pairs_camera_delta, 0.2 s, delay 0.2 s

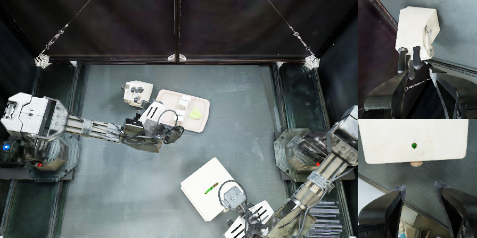R 180 304 836, -17 11 98, 81 -55 20, 40. L -131 -42 930, -28 -46 84, -49 82 29, 32. Camera 1016, 1 -37 -93

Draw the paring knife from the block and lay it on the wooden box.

R: grip=+1 | L: position x=-13 y=+2 z=+8 rotation rx=+1.4 ry=-2.0 rz=-0.7 grip=-1
